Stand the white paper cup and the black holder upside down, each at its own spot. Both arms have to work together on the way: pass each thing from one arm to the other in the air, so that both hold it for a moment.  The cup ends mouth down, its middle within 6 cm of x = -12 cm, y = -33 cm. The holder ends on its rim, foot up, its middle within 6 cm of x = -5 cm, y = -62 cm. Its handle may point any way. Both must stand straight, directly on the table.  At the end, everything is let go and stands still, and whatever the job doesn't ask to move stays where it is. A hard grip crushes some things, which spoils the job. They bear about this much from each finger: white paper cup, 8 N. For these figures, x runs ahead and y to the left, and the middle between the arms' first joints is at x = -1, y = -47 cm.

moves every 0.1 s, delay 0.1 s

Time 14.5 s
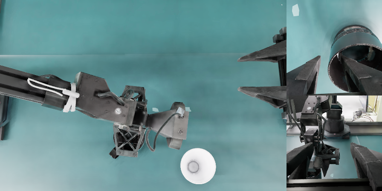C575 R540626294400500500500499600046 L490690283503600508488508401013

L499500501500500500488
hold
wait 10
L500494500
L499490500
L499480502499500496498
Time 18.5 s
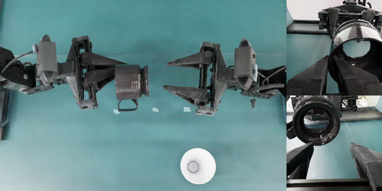C575 R510658304401501510510502599046 L488656308599498514514499401003

R499494500 L500503500
R500494500
R500496500
R501497500
hold
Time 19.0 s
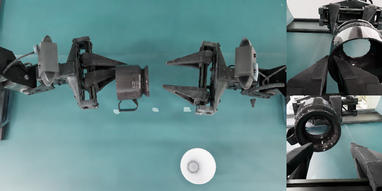C575 R510656304401499510510502599046 L488657308599498515515499401003

hold
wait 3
R496501501
R493502502
R483503504500501498500
R476504506
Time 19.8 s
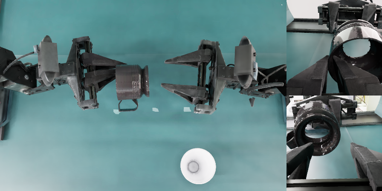C575 R508655305401498511511502599046 L488657308599498515515499401003

R482505504
R484504504
R483503503
R483503502
R485504502
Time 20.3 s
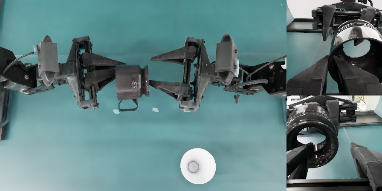C575 R501656307401500512512501599046 L488657308599498515515499401003

R487504501
R489503502
R490502502
R492502501
R492502501
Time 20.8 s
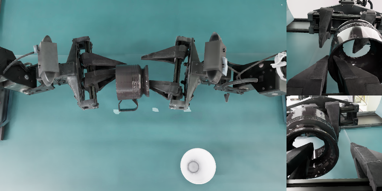C575 R496656308401500512512501599046 L488657308599498515515499401003

R491502501
R493502500
R496502500
R498503500
R499503499
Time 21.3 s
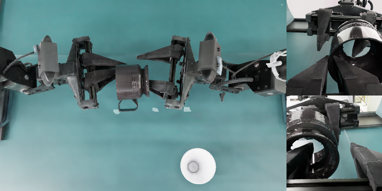C575 R494656308401500512512501599046 L488657308599498515515499401003

hold
hold
hold
hold
R500500499500500499460
R500500499500500499460
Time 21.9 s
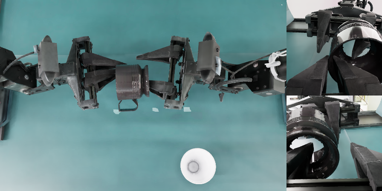C575 R494657308401501512512501599038 L488657308599498515515499401003

R500499499500500500469
R500498501500500500482
R500498500500500500482
R500498501500500500482
hold
R500498501
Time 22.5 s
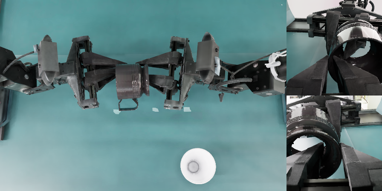C575 R493657308401502512512501599019 L488657309599498515515499401003

hold
R500498501
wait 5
L500500500500500500518
L500500500500500500518
L500500500500500500513
hold
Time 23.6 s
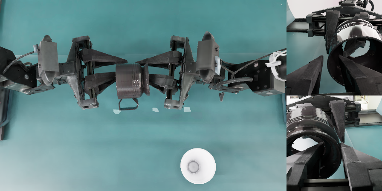C575 R493657308401502511511501599019 L488657309599498515515499401020

hold
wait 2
L494499500
L487500499
R503501499500500497490 L474495491500503500540
R505500498499500495490 L465491484500505500540
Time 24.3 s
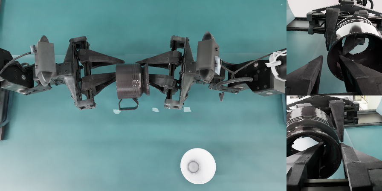C575 R494657308401502512512501599019 L485657308599499515515499401027

R512503495499499488490 L463488475500507500529
R518507492498498481490 L464487470500509501510
R525511490497498474490 L474489474500508502500
R529515488497497470490 L482492480500506502500
R531518486497497468490 L491498489500503502500
